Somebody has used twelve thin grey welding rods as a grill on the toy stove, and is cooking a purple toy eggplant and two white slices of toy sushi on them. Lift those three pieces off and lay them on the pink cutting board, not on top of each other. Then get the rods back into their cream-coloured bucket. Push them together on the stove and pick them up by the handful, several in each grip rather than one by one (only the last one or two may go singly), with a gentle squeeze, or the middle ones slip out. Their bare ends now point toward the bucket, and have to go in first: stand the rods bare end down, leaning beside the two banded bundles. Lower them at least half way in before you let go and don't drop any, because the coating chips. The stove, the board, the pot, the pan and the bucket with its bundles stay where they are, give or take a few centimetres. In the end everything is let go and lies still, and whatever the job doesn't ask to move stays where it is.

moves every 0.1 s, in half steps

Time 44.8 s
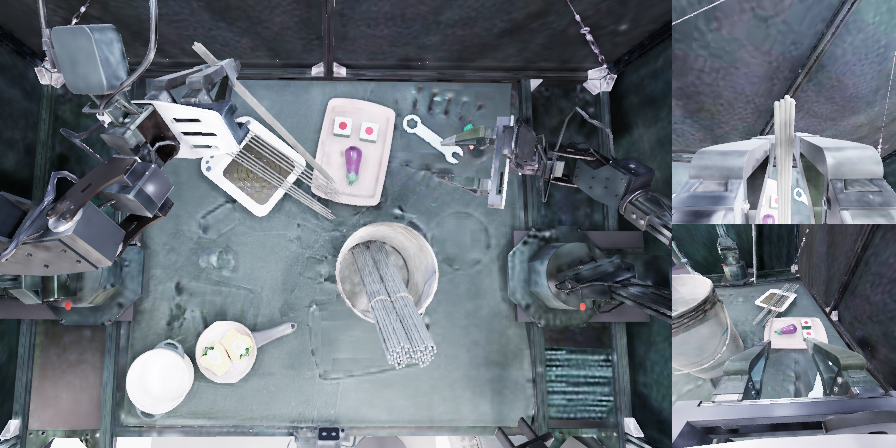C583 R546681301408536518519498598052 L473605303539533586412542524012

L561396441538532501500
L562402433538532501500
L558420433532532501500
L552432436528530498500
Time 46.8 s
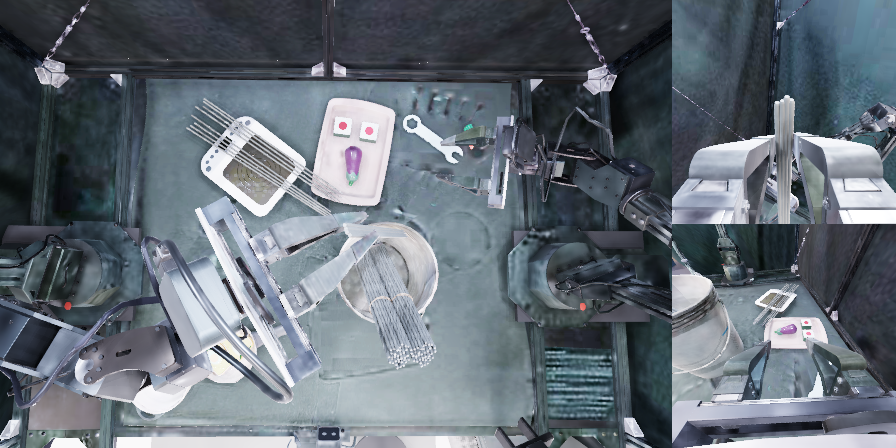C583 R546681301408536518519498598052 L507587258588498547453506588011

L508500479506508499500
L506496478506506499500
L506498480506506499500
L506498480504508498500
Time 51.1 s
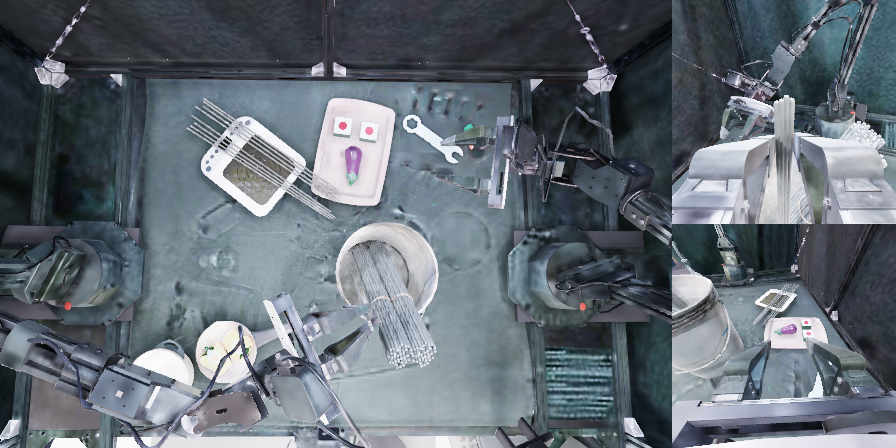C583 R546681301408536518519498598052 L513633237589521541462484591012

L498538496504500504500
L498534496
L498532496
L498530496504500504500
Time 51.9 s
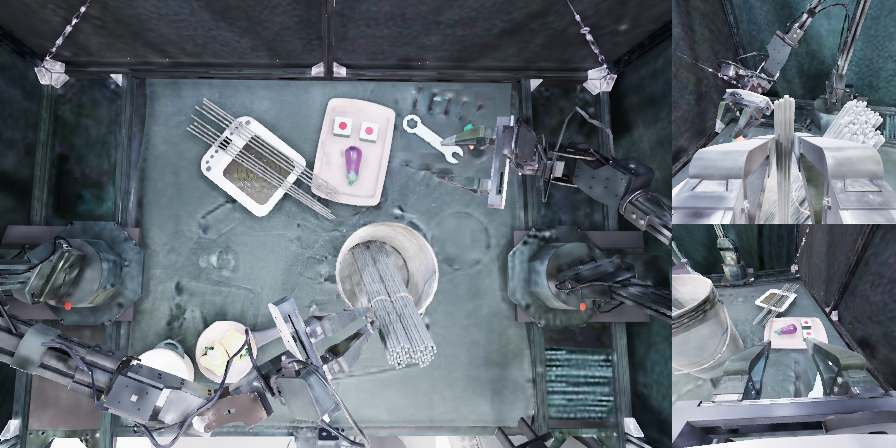C583 R546681301408536518519498598052 L513639235589521541463482591012

L496516500
L496514500
L498514502
L498514502
L498510500
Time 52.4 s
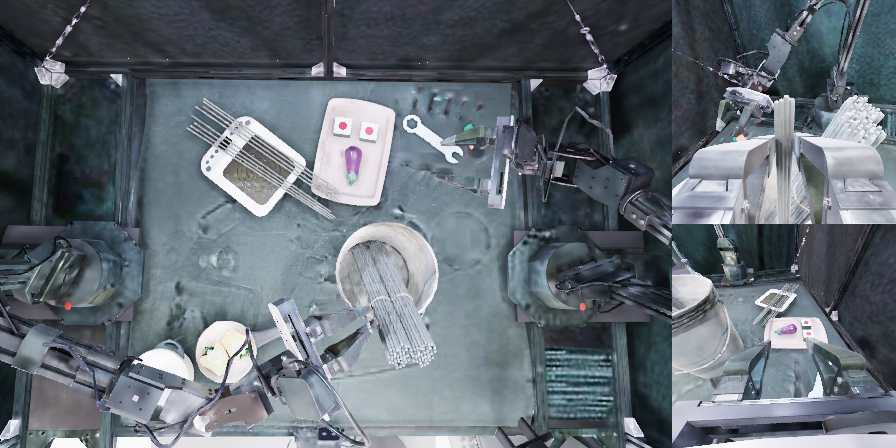C583 R546681301408536518519498598052 L513641235589522541462481591012

L498506500
hold
hold
hold
hold
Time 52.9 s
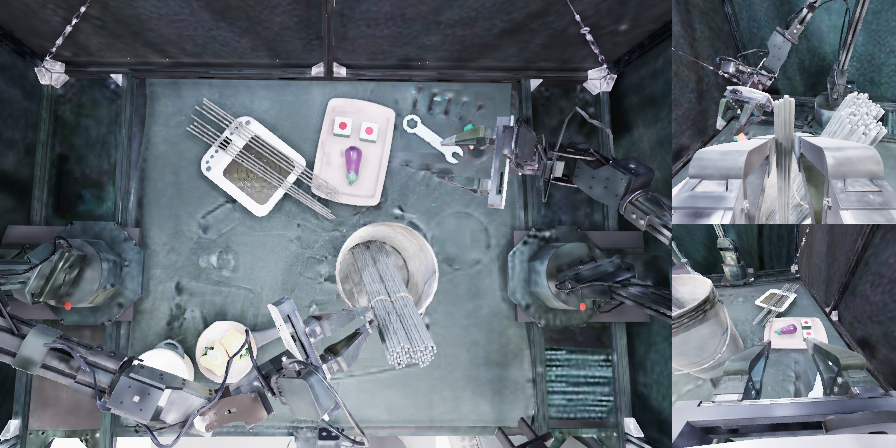C583 R546681301408536518519498598052 L513641235588522541462481591012

L500500500500500500532
L498500502500500500532
L498500500500500500521
L498500500500500500505
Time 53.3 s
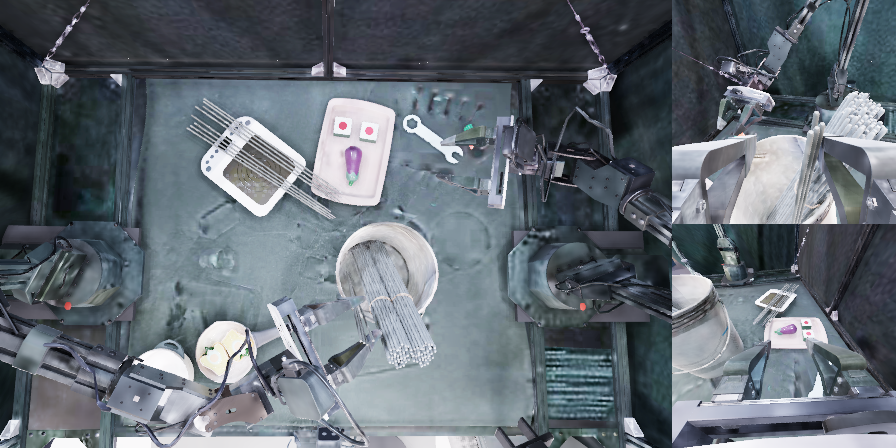C583 R546681301408536518519498598052 L513641235588522541462481591042

L483498492495498506500
L467496483495498512500
L446488471491496515500
L433478464488496517500
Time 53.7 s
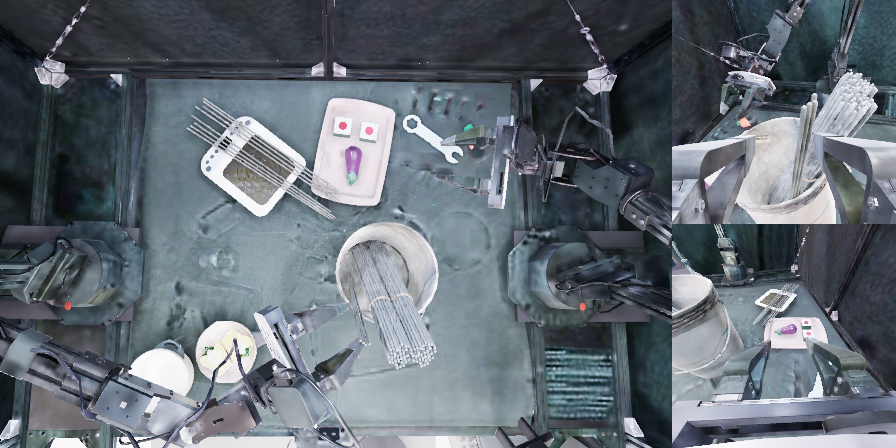C583 R546681301408536518519498598052 L507642232585531543462479590043

L425474463484494519500
L423474467482492521500
L428486496477482514500
L436494524473474508500
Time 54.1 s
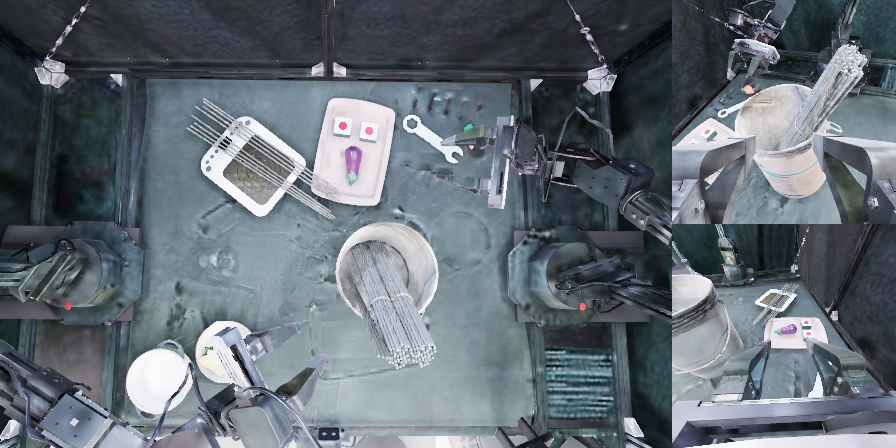C583 R546681301408536518519498598052 L494641228578545545458484589043

L447504550472466502500
L454512564472462500500
L459518573474460498500
L459520575474460498500
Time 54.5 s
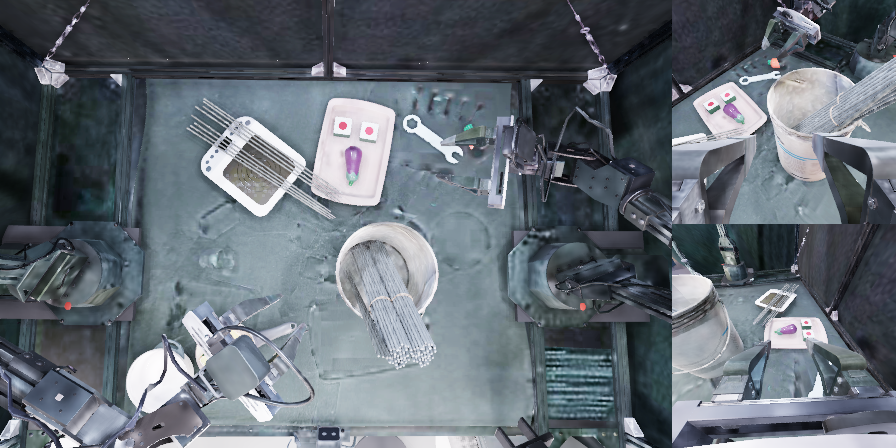C583 R546681301408536518519498598052 L486642238567552553438499579043

L457522573474460500500
L458526571474460500500
L458532569474462500500
L460536569474462498500
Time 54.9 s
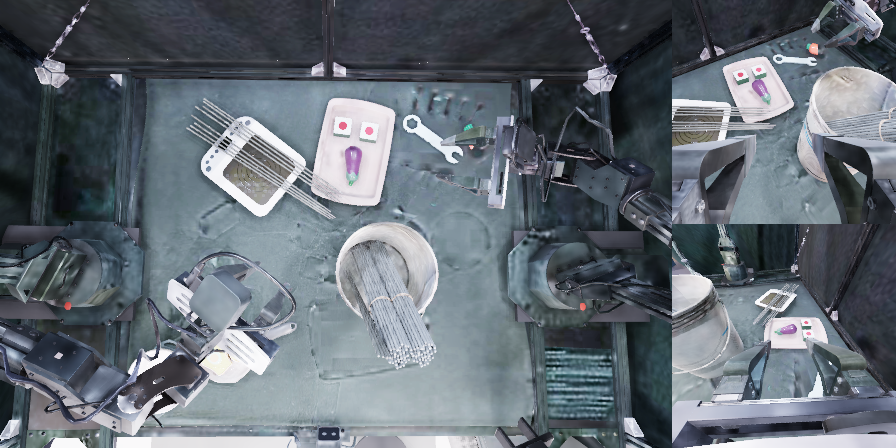C583 R546681301408536518519498598052 L479647250554561558421512561043

L460540569476462500500
L460542565476464500500
L460546563476464500500
L462548563476464498500
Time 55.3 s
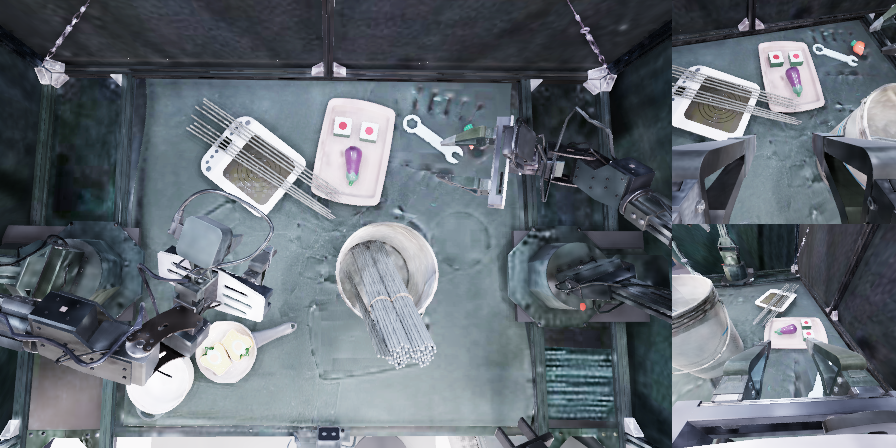C583 R546681301408536518519498598052 L473654262541569559410520538043

L465550561476466498500
L465552559476466500500
L465552557476466500500
L465552557476466500500
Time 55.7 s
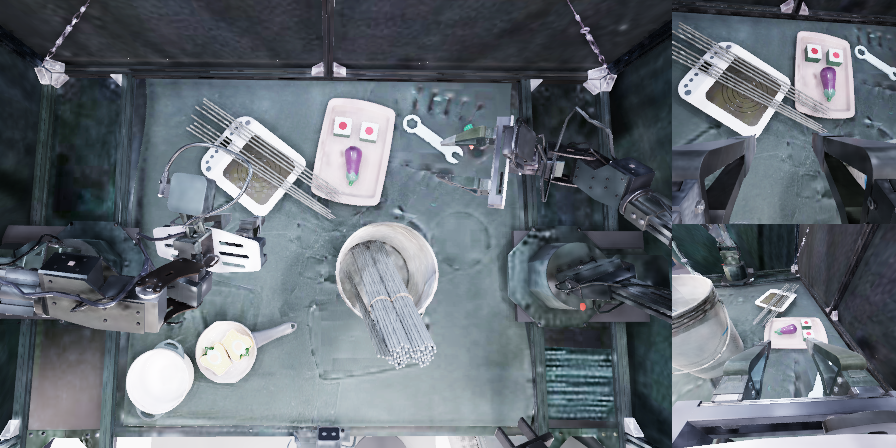C583 R546681301408536518519498598052 L467662272529577556404525515043

L465554557478466498500
L465554557478466498500
L465554555476468498500
L465554555476468498500
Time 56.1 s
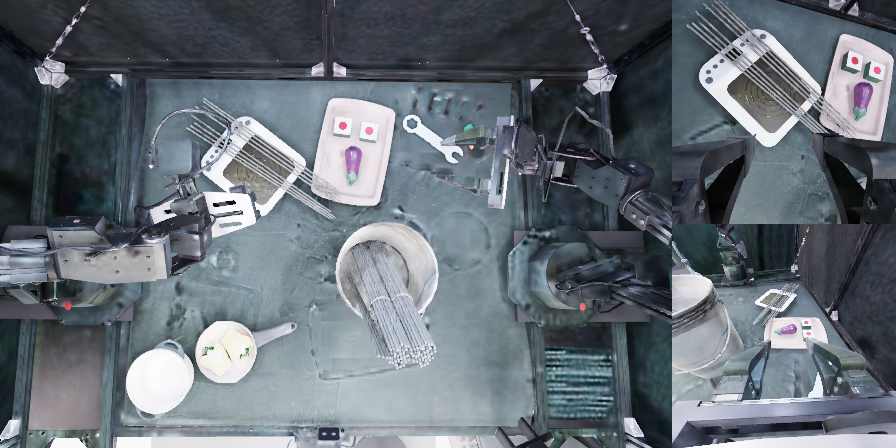C583 R546681301408536518519498598052 L461671283520584550404527492043

L465554555476466500500
L465556555476466500500
L465558555476466500500
L465560555474468500500
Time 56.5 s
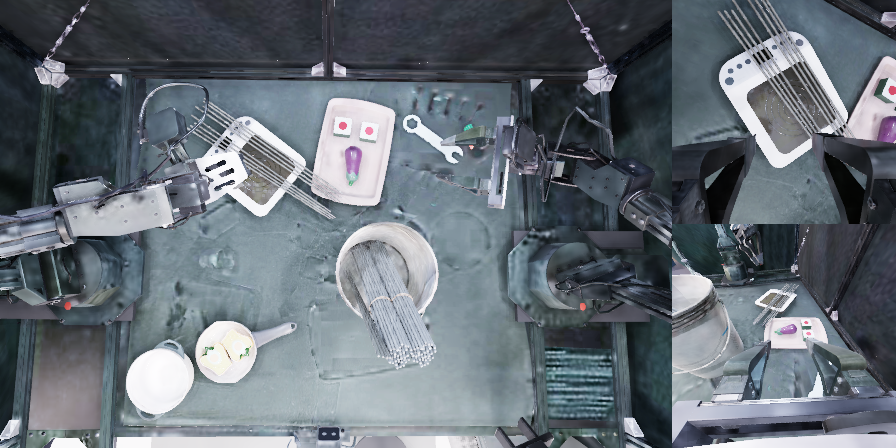C583 R546681301408536518519498598052 L455679293511590541409526468043

L465560555474468500500
L465558555476466500500
L465558553476466500500
L463558551474468500500
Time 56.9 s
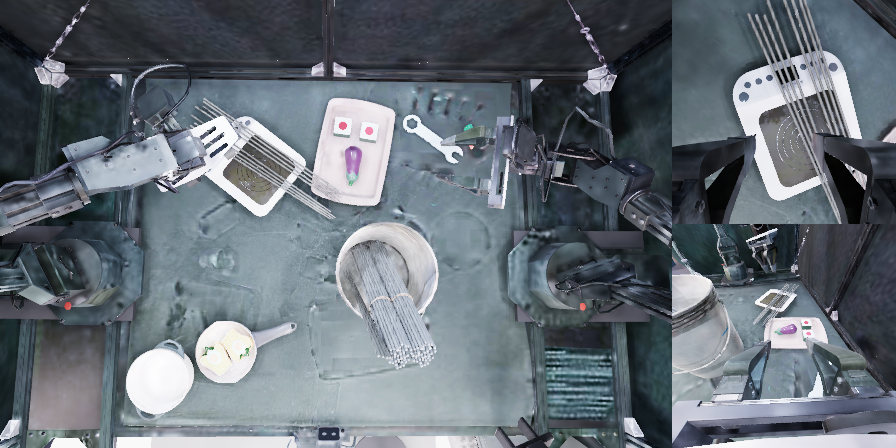C583 R546681301408536518519498598052 L449688303505595530418521446043

L465558553474468500500
L469554554476468498500
L483534537484478497500
L487526535486480497500
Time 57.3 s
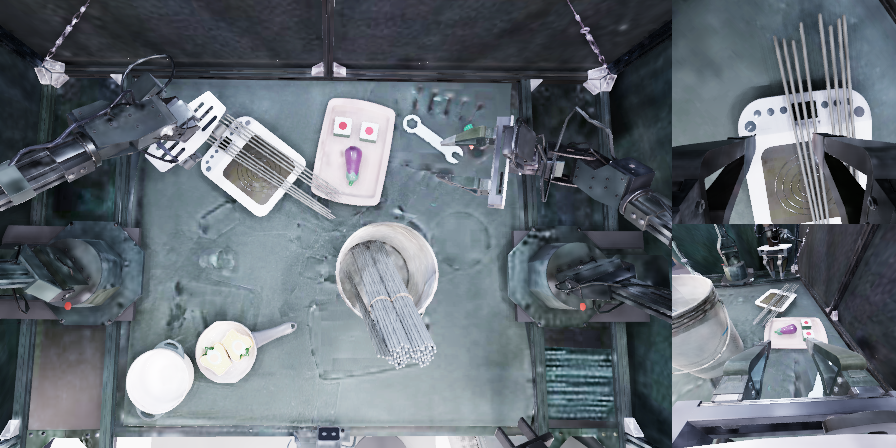C583 R546681301408536518519498598052 L443697311500598518429513431043

L489526533486482497500
L487526533486482497500
L489520529490486497500
L494516524492488497500
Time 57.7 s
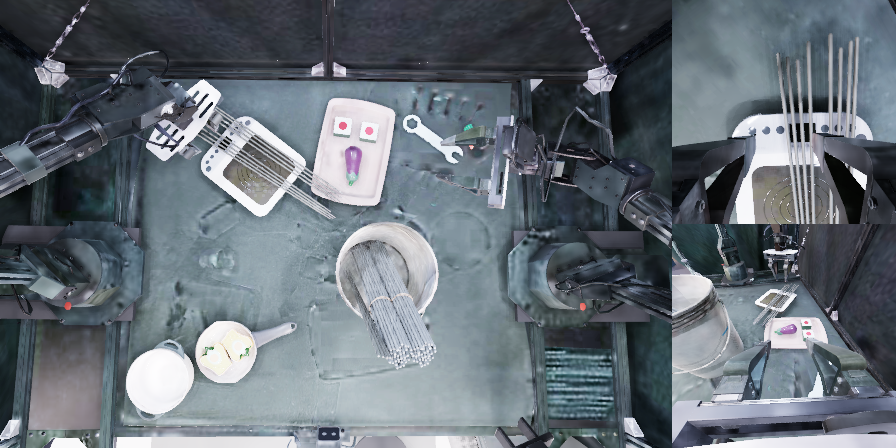C583 R546681301408536518519498598052 L440701316500599511436508424043

L496514520492490497500
L496512518492492497500
L496510518494492497500
L496508518494492497500
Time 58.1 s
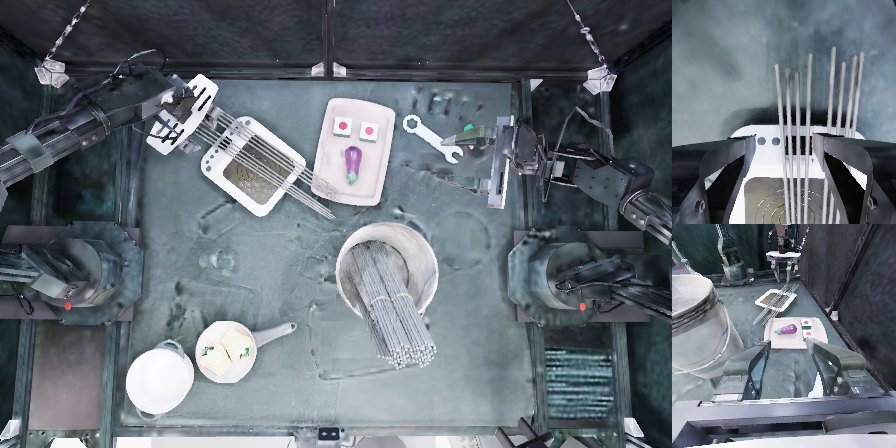C583 R546681301408536518519498598052 L439703319499600507440506420043

L497510516494492497500
L495510516494492497500
L499506512496494498500
L501502510
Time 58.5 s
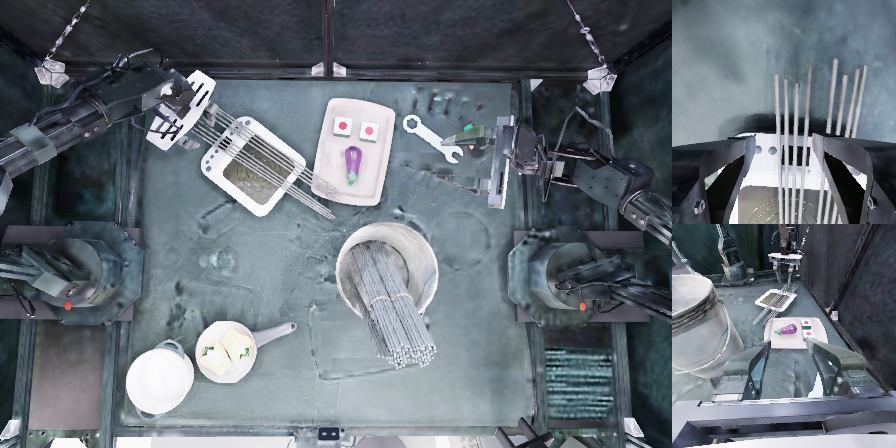C583 R546681301408536518519498598052 L438705320499600505443504418043

L503500506
L504498504
L504498504
L502500504
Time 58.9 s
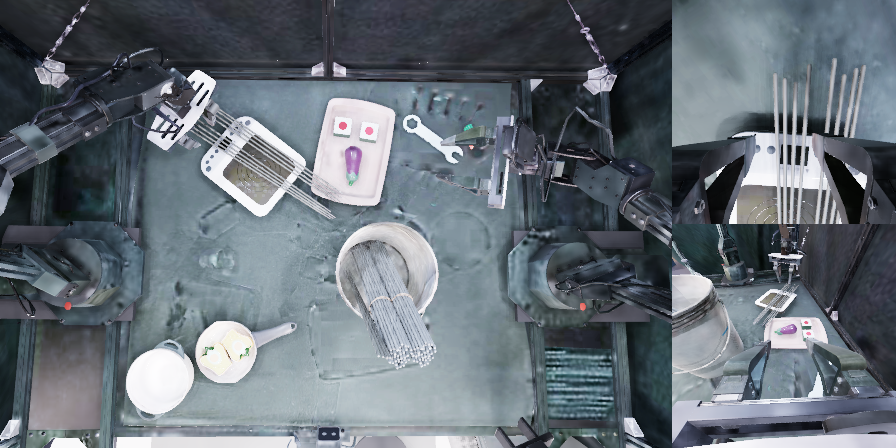C583 R546681301408536518519498598052 L438705321500600504443504418043

L502500504
hold
hold
hold
L500512502
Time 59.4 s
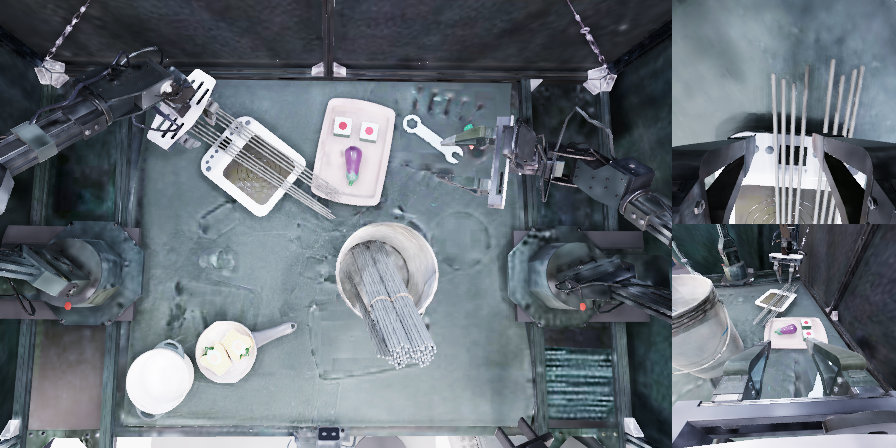C583 R546681301408536518519498598052 L438705321500600504443504418043

L500524500
L498530500
L497528494
L495526493
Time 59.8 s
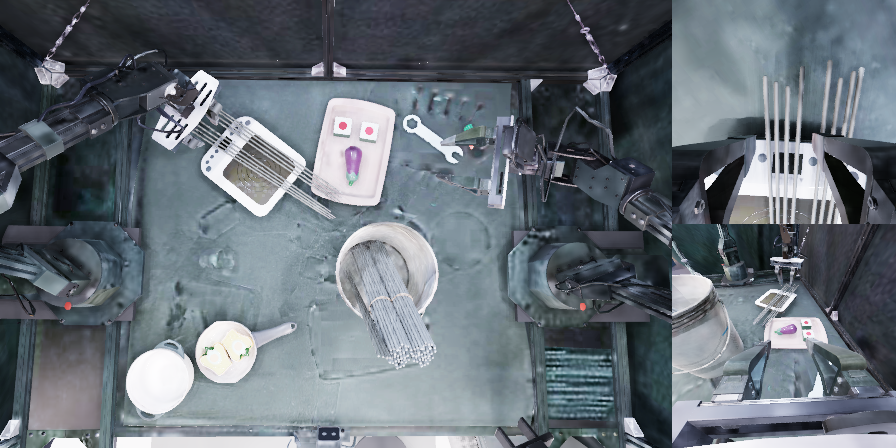C583 R546681301408536518519498598052 L439708322501600505444505418043

L495524492
L493524491
L493524491
L493520491
